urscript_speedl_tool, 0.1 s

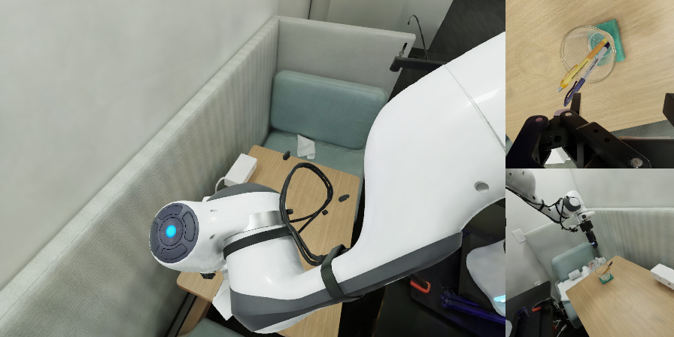R -6 592 239, 22 93 30, -74 36 -56, 80. Camera 801, 4 76 65, 100 -5 0

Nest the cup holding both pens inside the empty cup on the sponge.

speedl(in_tool([0.002, 0.000, 0.004, 0.00, 0.00, 0.00]), a=5)
rq_move(0)
